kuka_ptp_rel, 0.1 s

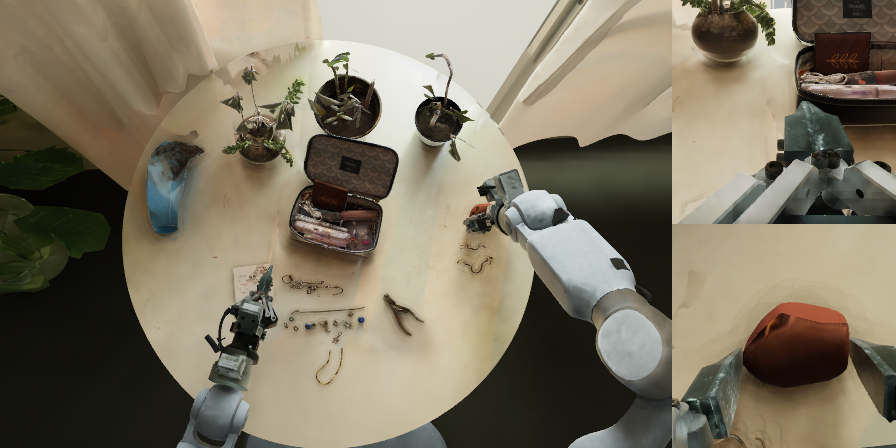R joints 49 68 -127 75 129 -30 -5, 603 -201 13, 20 11 -97, 49 -87 0, 67. L joints 100 -69 -30 -128 -15 10 -4, 416 225 98, 95 -12 -27, -13 -99 -1, 0. Camera 269 71 1353, 20 3 -98, 15 -99 0

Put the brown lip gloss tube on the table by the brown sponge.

R: PTP_REL {A1 1.15, A2 -0.19, A3 -0.06, A4 0.63, A5 0.08, A6 -0.65, A7 -0.08}
R: GRIP(67.6)
